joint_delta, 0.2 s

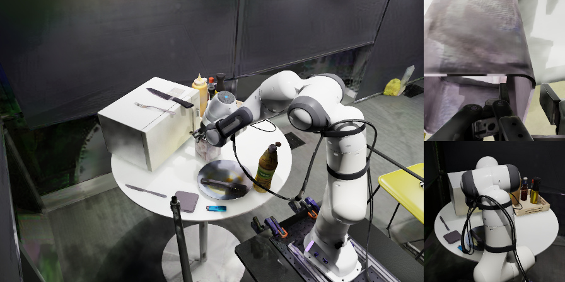R joints 43 17 -24 -125 7 168 3, 643 201 123, 46 10 -88, -21 98 0, 36. Camera -372 732 1031, 67 -39 -63, -50 -86 0

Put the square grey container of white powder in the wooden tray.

R498501502503501499498497
